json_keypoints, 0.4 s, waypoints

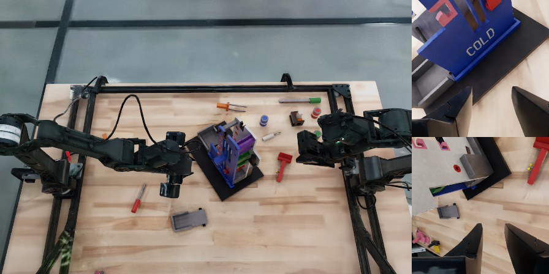R 9 -236 219, 2 58 -82, -3 -82 -58, 19. L 43 67 92, 19 -66 -72, -94 10 -34, 34. Camera -310 11 1041, 43 1 -90, 0 -100 -1
{"right": {"points": [6.9, -305.4, 316.7, 10.1, -220.1, 230.1, 8.7, -252.1, 207.4]}, "left": {"points": [20.3, 147.0, 178.7, 17.7, 70.1, 82.8, 67.9, 64.5, 100.9]}}

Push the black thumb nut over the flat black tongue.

{"right": {"points": [7.0, -305.6, 316.8, 10.2, -220.0, 230.4, 8.9, -252.3, 207.5]}, "left": {"points": [47.7, 189.1, 179.4, 8.5, 147.3, 70.6, 54.3, 120.1, 77.8]}}
